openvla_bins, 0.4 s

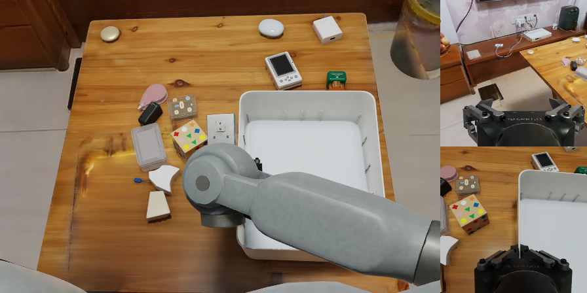R 39 41 903, 15 -1 99, 99 -5 -15, 3. L -608 34 746, 39 -38 84, 90 35 -26, 102. Camera 863, -7 -50 -86

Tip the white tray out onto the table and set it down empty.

128 128 129 128 128 128 0 128 128 128 128 128 128 255
